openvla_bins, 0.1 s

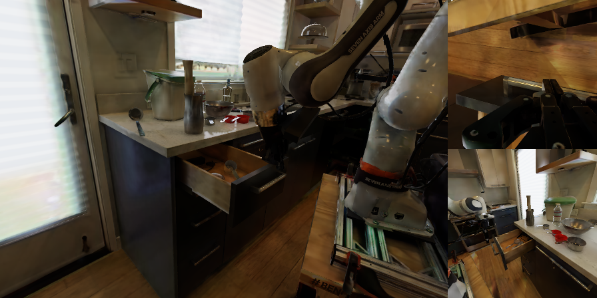R 175 53 674, 29 79 53, -61 58 -54, 0. Camera 267, 6 -94 -35

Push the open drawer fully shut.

127 139 132 128 128 127 0
